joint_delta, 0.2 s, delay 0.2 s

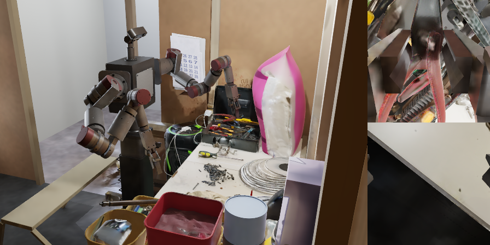R joints 135 -26 -88 -123 84 130 12, 310 -473 141, 29 -2 -96, 63 -75 20, 83. L joints 12 105 -82 -62 4 132 -73, 498 291 185, 19 11 -98, 67 -74 5, 25. Camera 902 -1736 881, -32 88 -34, 94 35 0

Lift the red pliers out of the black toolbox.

R502501500505499499495500 L508505547490462468424475
